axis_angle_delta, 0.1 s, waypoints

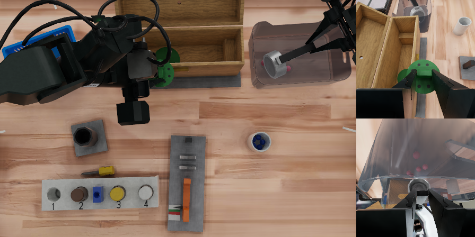R 234 -277 81, -32 67 -67, -91 -40 3, 16. L 164 40 145, 13 -67 -73, -99 -8 -10, 22. Camera 2 1 858, 11 0 -99, 0 -100 0

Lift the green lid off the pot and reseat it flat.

right position: -0.3 0.9 1.8; rotation: -0.89 -0.45 0.00 13.2; gripper: 0.0
left position: 0.0 0.0 0.1; rotation: -0.65 0.76 -0.04 0.1; gripper: 0.0
